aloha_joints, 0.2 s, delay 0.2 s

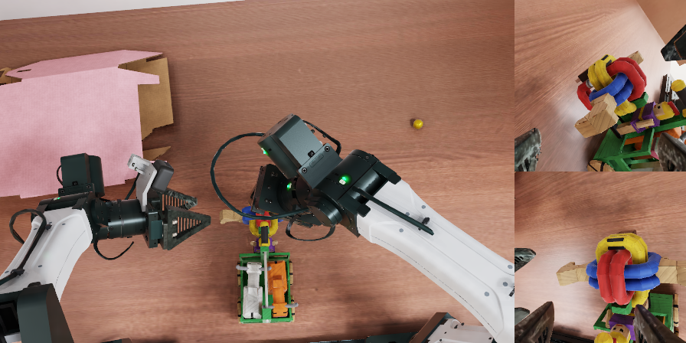R joints 39 84 67 -49 -11 58, 242 -2 177, 18 39 -90, -22 -88 -43, 50. L joints 6 87 39 -35 69 36, 247 119 135, 14 -92 -36, -63 -37 69, 69. Camera 38 20 909, 33 -1 -94, -7 -100 -1
[0.111, 1.519, 0.680, -0.611, 1.200, 0.623, 0.72, 0.686, 1.474, 1.175, -0.851, -0.188, 1.004, 0.52]

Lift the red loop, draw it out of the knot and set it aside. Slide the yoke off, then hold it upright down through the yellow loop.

[0.114, 1.470, 0.680, -0.656, 1.175, 0.208, 0.73, 0.847, 1.634, 1.424, -1.088, 0.161, 0.974, 0.51]
